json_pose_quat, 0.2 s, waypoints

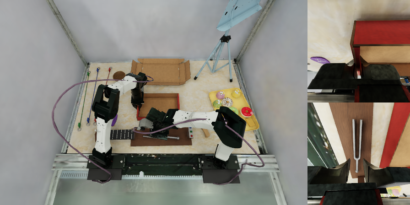R 144 0 55, 4 32 -95, 99 -11 1, 43. L 329 146 18, -6 0 -100, -1 -100 0, 8. Camera -162 0 960, 50 4 -87, 1 -100 -4
{"right": {"position": [0.144, 0.000, 0.055], "rotation": [0.106, -0.735, -0.658, -0.125], "gripper": 0.043}, "left": {"position": [0.329, 0.146, 0.018], "rotation": [0.001, -1.000, 0.006, 0.030], "gripper": 0.008}}

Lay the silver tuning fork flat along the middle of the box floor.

{"right": {"position": [0.145, 0.001, 0.037], "rotation": [0.102, -0.737, -0.658, -0.116], "gripper": 0.044}, "left": {"gripper": 0.000}}
